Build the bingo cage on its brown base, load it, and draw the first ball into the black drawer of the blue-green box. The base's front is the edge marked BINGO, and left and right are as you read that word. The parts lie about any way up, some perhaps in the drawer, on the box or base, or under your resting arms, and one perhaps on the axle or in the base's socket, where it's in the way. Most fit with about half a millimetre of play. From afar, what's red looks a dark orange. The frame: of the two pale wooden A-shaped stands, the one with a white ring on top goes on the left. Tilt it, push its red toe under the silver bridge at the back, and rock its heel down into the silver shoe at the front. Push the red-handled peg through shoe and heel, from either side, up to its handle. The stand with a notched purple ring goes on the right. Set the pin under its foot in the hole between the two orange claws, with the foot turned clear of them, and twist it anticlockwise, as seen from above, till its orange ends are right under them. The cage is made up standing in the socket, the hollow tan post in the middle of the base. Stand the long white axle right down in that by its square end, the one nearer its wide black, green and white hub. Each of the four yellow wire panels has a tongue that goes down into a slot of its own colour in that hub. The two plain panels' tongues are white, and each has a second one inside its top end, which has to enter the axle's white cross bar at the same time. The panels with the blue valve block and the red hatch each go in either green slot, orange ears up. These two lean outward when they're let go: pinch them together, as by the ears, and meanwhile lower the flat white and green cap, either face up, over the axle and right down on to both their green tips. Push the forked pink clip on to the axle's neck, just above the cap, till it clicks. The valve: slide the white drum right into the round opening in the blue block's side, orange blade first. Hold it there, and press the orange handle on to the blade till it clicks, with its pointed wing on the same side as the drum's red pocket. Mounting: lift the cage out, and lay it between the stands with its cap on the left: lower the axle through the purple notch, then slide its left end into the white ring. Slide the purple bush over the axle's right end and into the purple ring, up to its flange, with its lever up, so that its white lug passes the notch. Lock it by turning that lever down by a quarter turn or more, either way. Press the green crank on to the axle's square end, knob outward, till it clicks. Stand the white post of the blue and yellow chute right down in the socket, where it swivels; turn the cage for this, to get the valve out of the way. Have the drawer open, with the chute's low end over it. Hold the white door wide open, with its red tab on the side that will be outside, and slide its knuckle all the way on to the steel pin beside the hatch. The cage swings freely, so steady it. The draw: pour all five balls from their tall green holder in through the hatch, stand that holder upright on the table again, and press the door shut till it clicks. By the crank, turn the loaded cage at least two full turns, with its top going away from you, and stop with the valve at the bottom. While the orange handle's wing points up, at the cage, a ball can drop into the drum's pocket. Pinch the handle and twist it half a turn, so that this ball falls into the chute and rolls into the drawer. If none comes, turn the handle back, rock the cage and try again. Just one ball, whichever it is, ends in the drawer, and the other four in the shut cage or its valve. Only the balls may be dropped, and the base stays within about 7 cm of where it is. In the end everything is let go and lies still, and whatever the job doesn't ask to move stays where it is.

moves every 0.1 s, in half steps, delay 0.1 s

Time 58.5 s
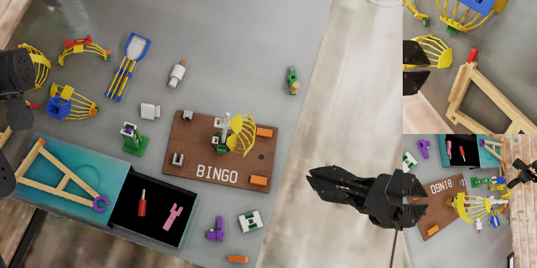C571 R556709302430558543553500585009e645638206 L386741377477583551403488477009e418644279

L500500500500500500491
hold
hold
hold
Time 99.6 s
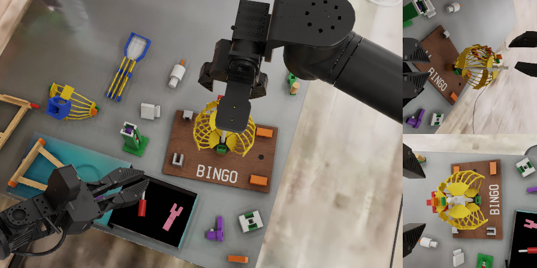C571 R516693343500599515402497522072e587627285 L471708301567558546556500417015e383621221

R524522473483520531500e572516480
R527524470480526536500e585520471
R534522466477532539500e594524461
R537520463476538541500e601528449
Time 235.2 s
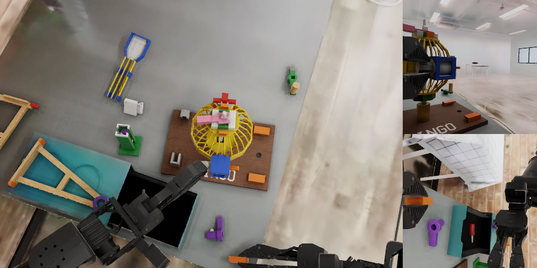C571 R523744264408540508509501600012e640663233 L502717310575504566498600496017e387683220

R499492502
hold
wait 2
R504498507504500499490e501498498
R512492524517502498490e504494495
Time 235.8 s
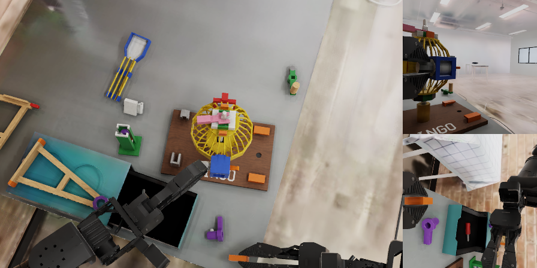C571 R522742264408539508509500600012e641662231 L502717310575504566498600496017e387683220

R524480548534506499490e505490489
R536470564546506498490e506486485
R546460567552506498490e507480481
R552450560556504499490e508478477
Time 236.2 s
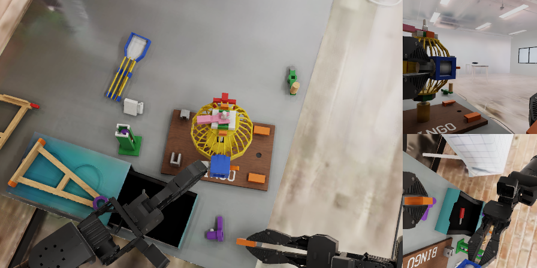C571 R528736274409536521512473596012e642659229 L502717310575504566498600496017e387683220

R554444544558498499490e508476477
R555446527556496499490e508474477
R553452512551494497490e506474477
R548458499542490497490e506476479
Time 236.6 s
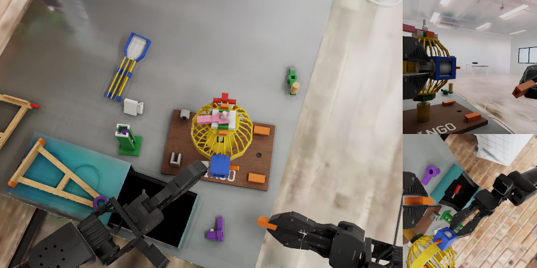C571 R538725281409525532510437577012e644654225 L502717310575504566498600496017e387683220

R541466493534490499490e504480485
R532478490523492498490e503484488
R521488493513494497490e502490492
R509496496e501496498
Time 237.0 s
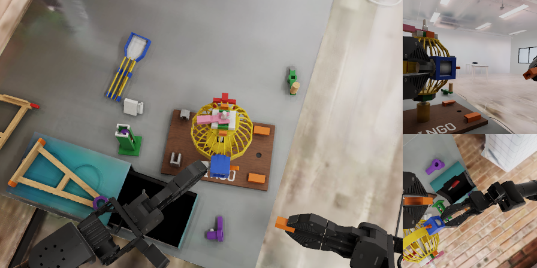C571 R545718280407519531505421562012e645651222 L502717310575504566498600496017e387683220

hold
hold
hold
hold
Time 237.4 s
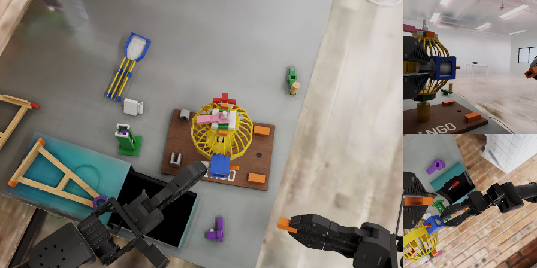C571 R546718279407519531504421561012e645651222 L502717310575504566498600496017e387683220

R498502508506498502490e497508510
R489510532520494501490e492528535
R472516563537488502490e482550568
R457512588549482503490e467562597
R443502603557476505490e452562613
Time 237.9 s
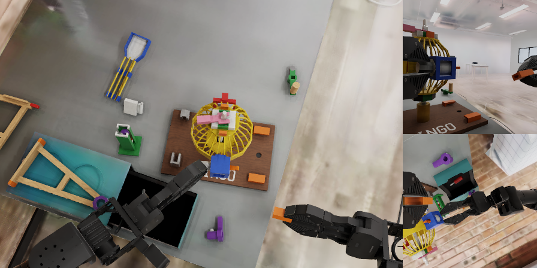C571 R543720287405512527502411545012e642657231 L502717310575504566498600496017e387683220

R433492602559474506490e439552618
R430482589552474506490e435538609
R438480568543478503490e441522586
R459484545526486503490e460510553
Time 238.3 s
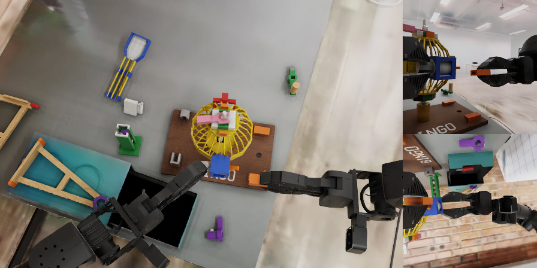C571 R530719305401500512501400508012e632666251 L502717310575504566498600496017e387683220

R482490520510496501490e483502522
R496498507
hold
hold
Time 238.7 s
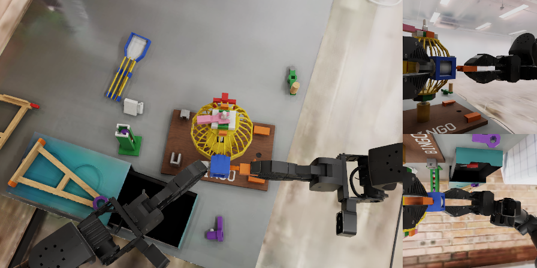C571 R527718309400499508501400500012e627668257 L502717310575504566498600496017e387683220

hold
R498498501
R496498501
R494498500499502502490
R494498498
R495500496
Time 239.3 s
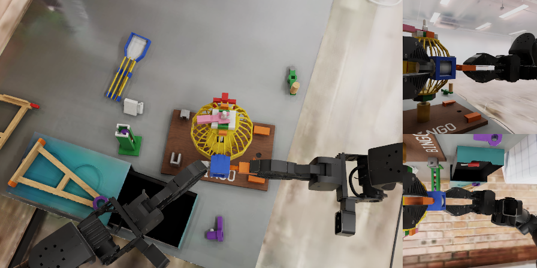C571 R526717309400498509502400500012e627668257 L502717310575504566498600496017e387683220

R496500499
R496500501
R494500500
R492500500
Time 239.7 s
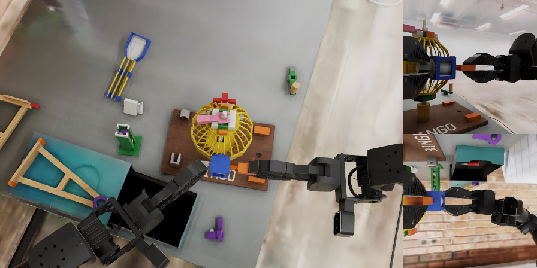C571 R526717309400498509502400500012e627668257 L502717310575504566498600496017e387683220

R494500500
hold
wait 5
R496500501
R494500500
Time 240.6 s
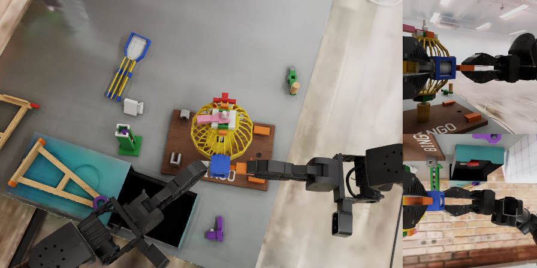C571 R525717309400498509502400501012e627668257 L502717310575504566498600496017e387683220

R494500500502500501490
R494500500
R494500500
R494500500
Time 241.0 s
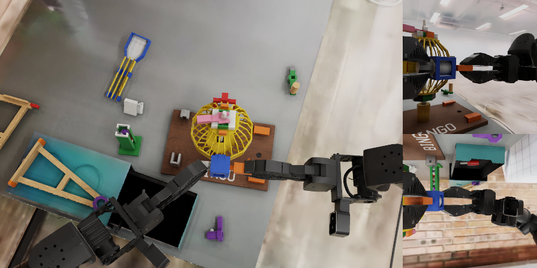C571 R523717309400498509502400500012e627668257 L502717310575504566498600496017e387683220

R494500500
R494500500
R494500500
R494500500
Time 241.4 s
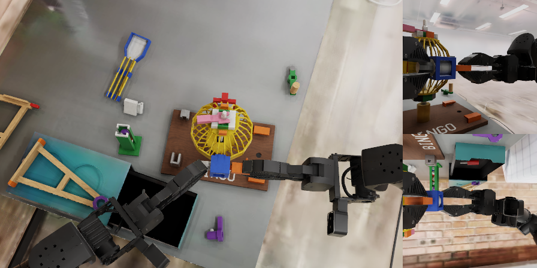C571 R522717309400498509502400500012e626668258 L502717310575504566498600496017e387683220

R496500501
R496500501
R496500501
R496500501
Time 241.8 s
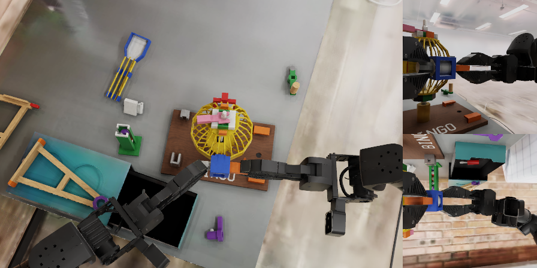C571 R521717309400498509502400500012e626669258 L502717310575504566498600496017e387683220

R494500500
R494500500
R494500498
R494500498
R494500498
R494500498
R494500498
R494500498
R494500498
R494500498
R494500498
R494500498
R494500498
R494500498
R494500498
R494500498
R492500500 L502500499
R490500499 L504500499
R490500499 L505500497
R490500499 L505502497
R490500499 L505502497
R490500499 L505502497
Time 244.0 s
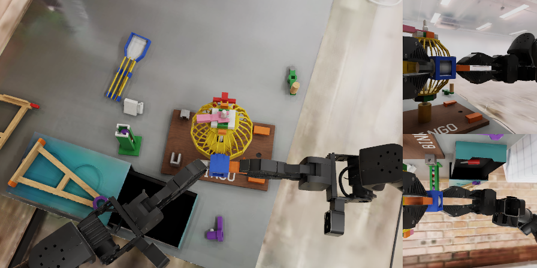C571 R521717310400498509502400500012e626669258 L501717310575504566498600496017e387683220

R490500499 L505500497
R490500497 L505500495
R490500497 L505502495
R490500499 L505502495
R490500499 L505500495
R490500497 L505500495
R490500497 L505502495
R490500497 L505502495
R490500497 L505500495
R490500499 L505500495
R492500498 L503500497
R494500498
R496500499 L502500499
hold
R496500499500498500523 L502500499500502500523
R496500499500498500523 L502500499500502500523
R496500499502500501519 L499500502500500500520
R502500501502500501508 L497502503499498502508
L497502503
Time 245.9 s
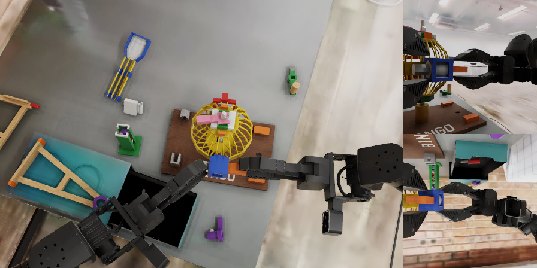C571 R520717310400497509503400499032e625669258 L502717310576504565498600496038e387683220

L495504503
L495504505
L495504505
L495504505
L495504505
L495504505
L495504503
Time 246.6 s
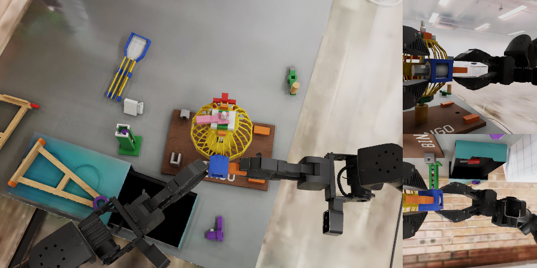C571 R520717310400497509503400499034e625669258 L502717310576504565498600496039e387683220

L498502501
hold
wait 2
R517500498e506496493
R553502496e516490486
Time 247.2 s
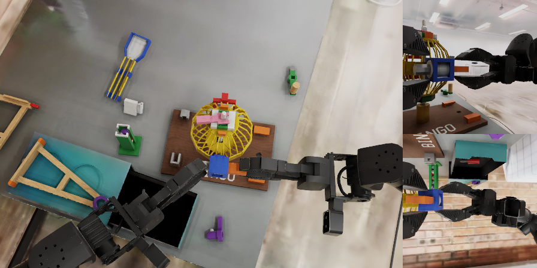C571 R521717309400497508503400499034e626669258 L502717310576504565497600496039e387683220

R563504497e519488482
R537504502e511492489
R508500500
hold
